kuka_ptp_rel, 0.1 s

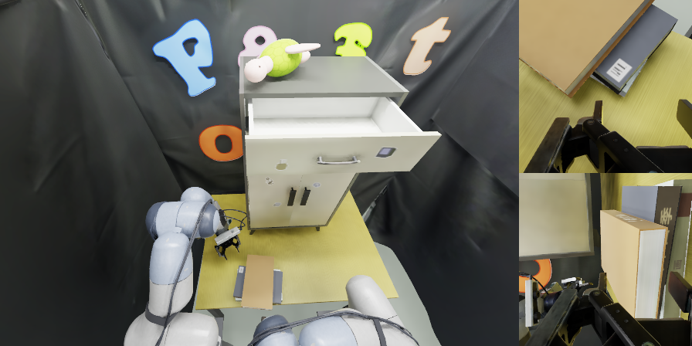R joints 103 62 12 -118 -67 92 94, 65 30 132, 97 -10 -21, -21 2 -98, 64. L joints -5 42 -1 -122 -26 129 -14, 381 190 148, -54 -30 -79, -50 87 1, 74. Camera -55 67 1309, 68 -4 -73, -6 -100 1

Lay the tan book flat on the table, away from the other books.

R: PTP_REL {A1 0.46, A2 2.21, A3 -0.66, A4 2.80, A5 0.24, A6 -1.28, A7 -0.76}
L: GRIP(73.7)
